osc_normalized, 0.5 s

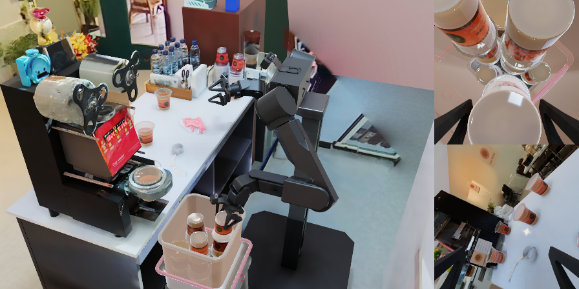R 383 -75 214, 82 57 -9, 22 -46 -86, 99. L 127 425 -54, 34 36 -87, 71 -70 -1, 80. Camera -297 1525 1118, 31 -76 -56, -93 -38 0

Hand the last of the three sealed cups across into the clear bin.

[0.000, 0.000, 0.000, 0.000, 0.000, 0.000, -1.00, 0.034, -0.022, 0.474, -0.015, 0.000, 0.001, -0.83]
